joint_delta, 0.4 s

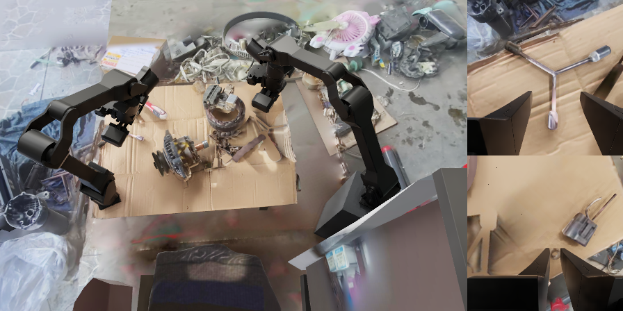R joints -23 133 112 -69 0 -19, 340 -106 27, 0 0 -100, 87 -50 0, 9. L joints 37 84 52 -64 -21 -99, 214 361 67, 8 37 -93, 94 -32 -5, 50. Camera -282 12 990, 39 1 -92, 1 -100 -1

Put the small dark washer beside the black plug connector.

R500502481521499501491 L500500500500500500501
